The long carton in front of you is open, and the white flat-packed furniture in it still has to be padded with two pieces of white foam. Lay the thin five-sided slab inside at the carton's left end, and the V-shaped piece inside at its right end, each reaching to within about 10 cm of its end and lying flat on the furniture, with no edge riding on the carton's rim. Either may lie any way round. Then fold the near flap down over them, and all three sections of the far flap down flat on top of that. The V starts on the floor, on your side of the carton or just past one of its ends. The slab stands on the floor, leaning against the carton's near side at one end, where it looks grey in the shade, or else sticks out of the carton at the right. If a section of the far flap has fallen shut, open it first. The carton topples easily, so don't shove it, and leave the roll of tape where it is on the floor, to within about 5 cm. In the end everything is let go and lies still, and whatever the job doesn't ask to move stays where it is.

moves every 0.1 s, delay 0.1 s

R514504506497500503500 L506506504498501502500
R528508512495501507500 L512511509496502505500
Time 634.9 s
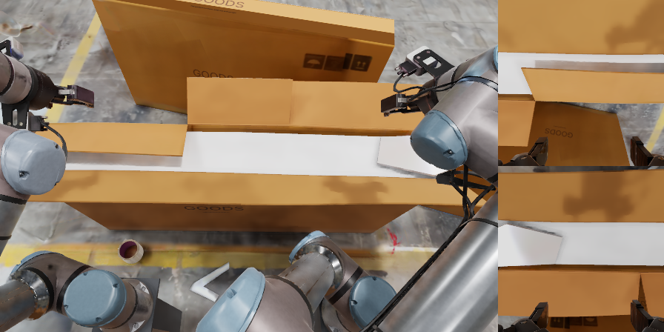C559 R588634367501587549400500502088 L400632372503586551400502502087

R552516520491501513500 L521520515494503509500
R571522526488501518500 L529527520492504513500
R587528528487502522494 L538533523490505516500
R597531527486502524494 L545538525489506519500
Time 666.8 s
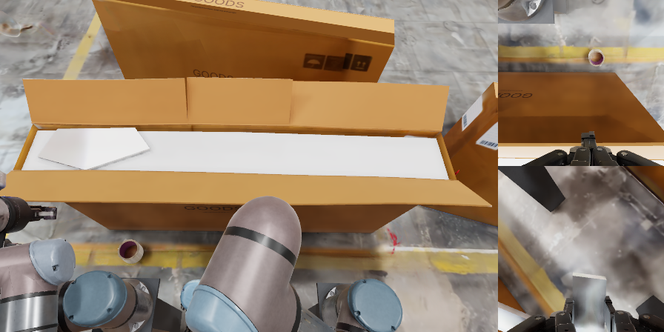C559 R478778287514599509432516428035 L376681327502591542400500503001

R518382514492510498490
R520382513493509500490
R521382513493509501490
R524382511493508502490
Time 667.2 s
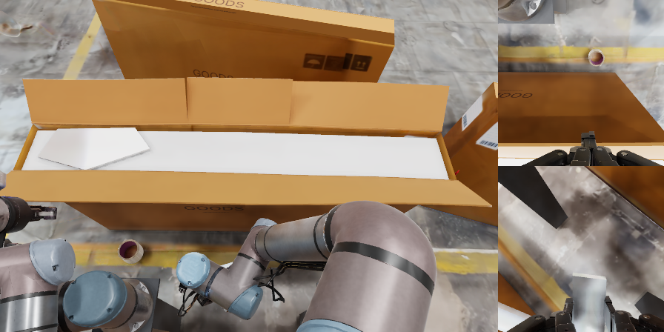C559 R482750290516599501427513433035 L376681327502591542400500503001

R528383509493508502490
R532384507494508503490
R535384505494508504490
R538385505495507505490
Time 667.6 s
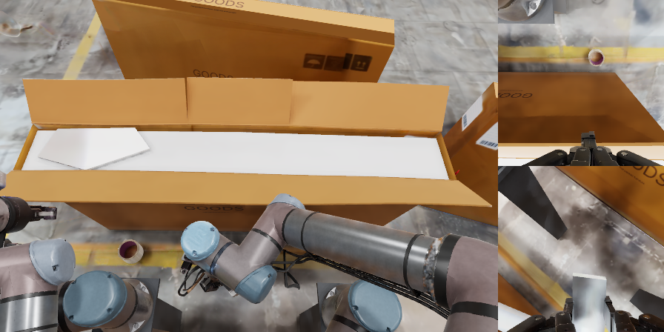C559 R488722293514599494422508438035 L376681327502591542400500503001

R540386506496507506490
R542388511498505508490
R543390517500504509490
R546395528503502510490
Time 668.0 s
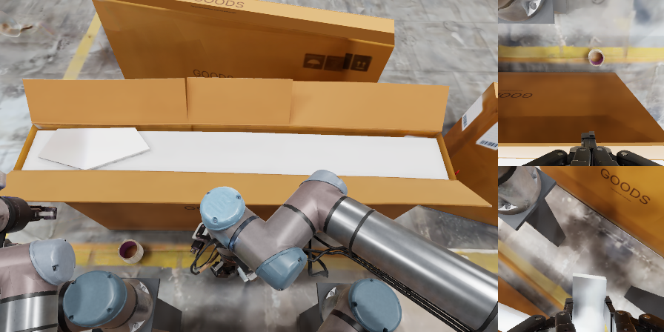C559 R497695295509599491418502442035 L376681327502591542400500503001

R549400538506500510490
R553417554508499509490
R557432568510499507490
R561459580509500505490
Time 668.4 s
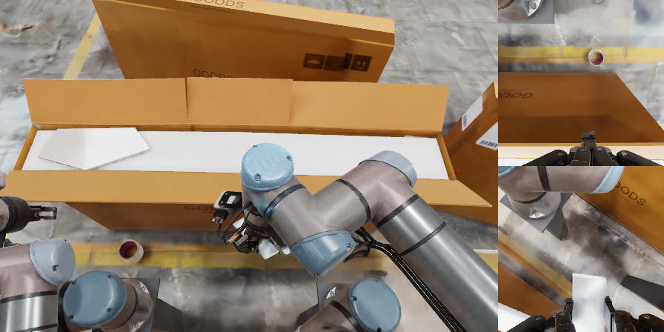C559 R509671304500600495418497443035 L376681327502591542400500503001

R565480588507501502490
R569500590505502501490
R571514591504503501490
R575523589503503502490
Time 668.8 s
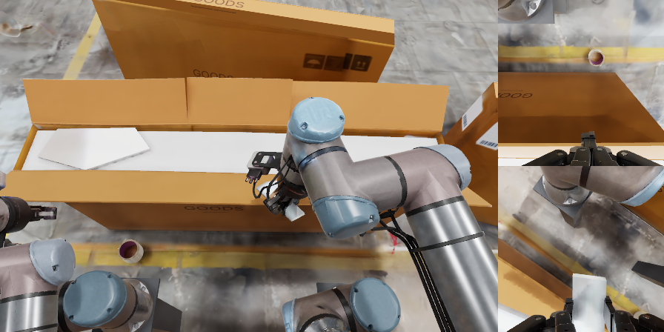C559 R524664324497600501418499443035 L376681327502591542400500503001

R578530586503503503490
R581534582504503504490
R584536579505502505490
R587538574506502506490
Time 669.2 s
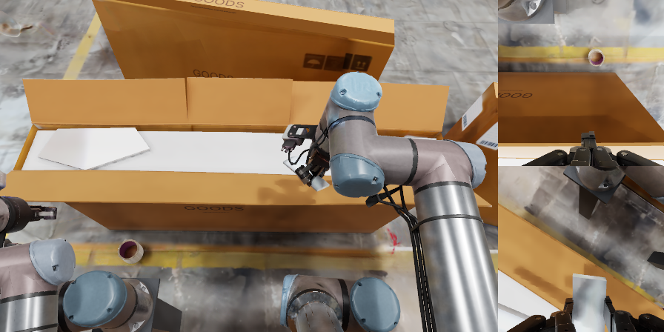C559 R543670345495600504416499445035 L376681327502591542400500503001

R590540570506502506490
R593542565508502507490
R596543560509503507490
R598543556510503508490
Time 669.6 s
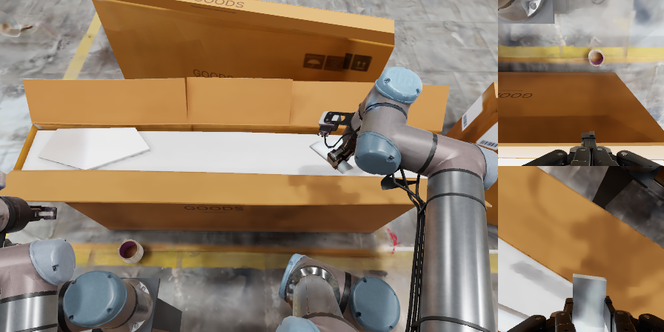C559 R564679362491599510415497447035 L376681327502591542400500503001

R600543552512504508490
R603542549514504507490
R604541546516505506490
R596547538515505505490
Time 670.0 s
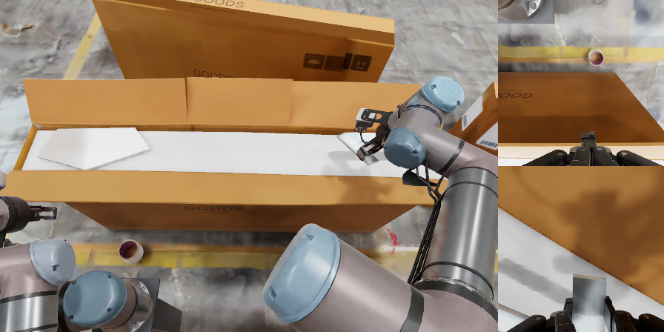C559 R588689374485597520414497449035 L376681327502591542400500503001

R586553531515504504490
R561557520511503503490
R539560512507502502490
R521552506504501501490
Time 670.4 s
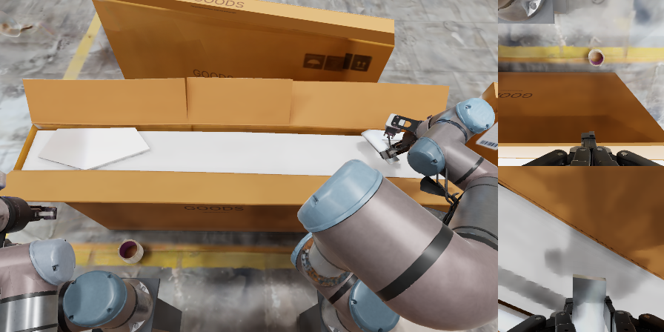C559 R609701382483593532412500452035 L376681327502591542400500503001

R510544502
R504531501501500500514
R501519500500500500512
R500511500500500500512
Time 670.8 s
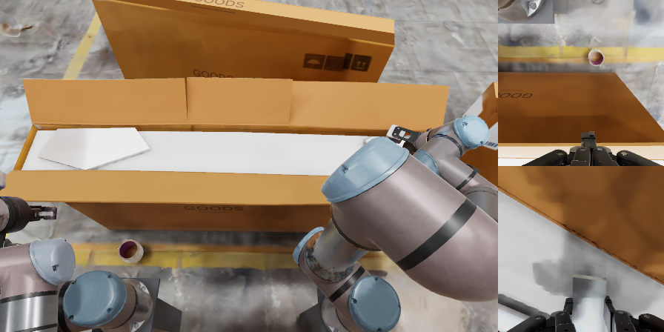C559 R613712383483592534412501453035 L376681327502591542400500503001

R499506500500500500512
R499503500500500500511
R499502500
hold
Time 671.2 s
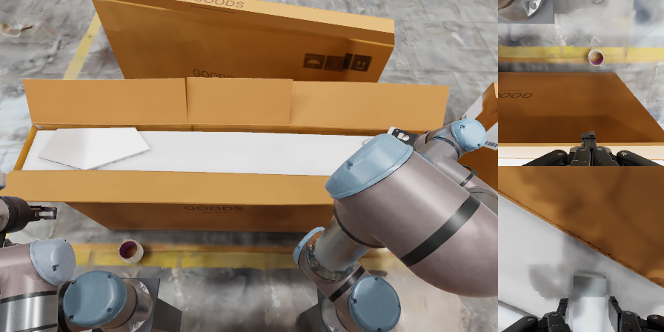C559 R613714383483592535412502453046 L376681327502591542400500503001

hold
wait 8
R501482499 L500516506
R502464498 L500531511
R503442496 L500546517499501501500
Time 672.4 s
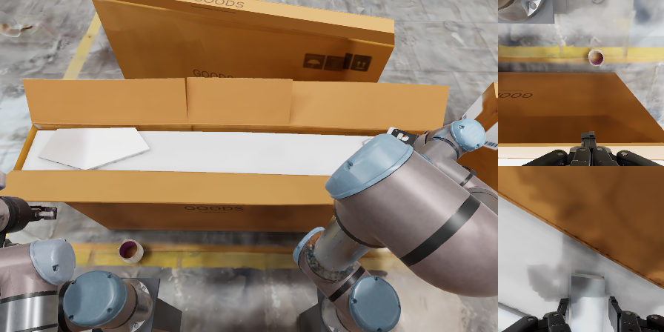C559 R613713383483592534412501453046 L376681327502591542400500503001

R505426493 L500556520
R505420511494503501495 L500547524
R504418529487507502495 L500537527
R500428557480511502480 L500517529
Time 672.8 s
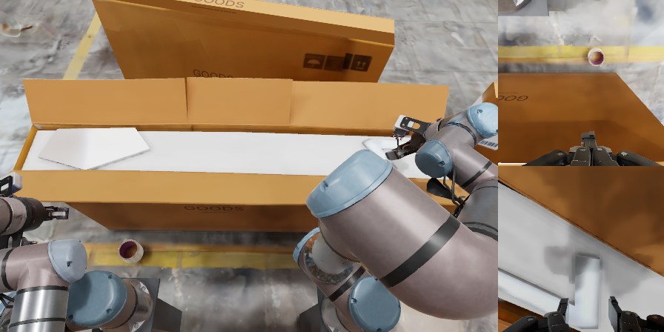C559 R614698383483593533411500454046 L376693332501591542400500503001

R496439580475513501480 L500501530
R490451597473516499469 L500488529
R486460607471517497471 L500479529
R480467610472518495468 L501473529
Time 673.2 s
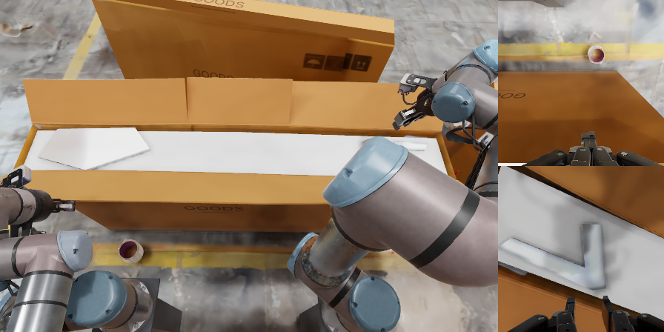C559 R614682399483597517407491464029 L376695338501591541400500504001

R475472611472518493474 L501471529
R470477605474518491483 L501467533
R467481600476518490488 L501464537
R462489590479519488500 L501464543
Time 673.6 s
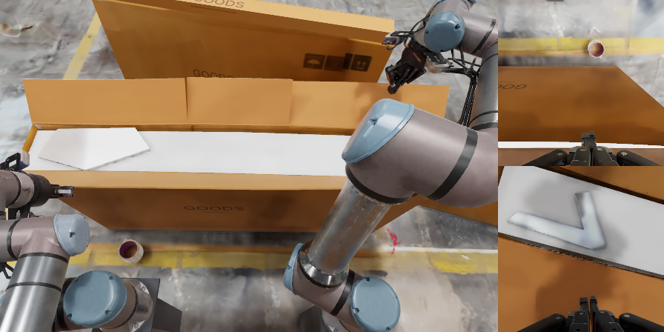C559 R610674426488599496403488481002 L376688345501591541400500504001

R458495582482519487500 L501464548
R462510559488516488500 L501469553
R468523539493513490500 L501473557
R478523522496509493500 L500480560
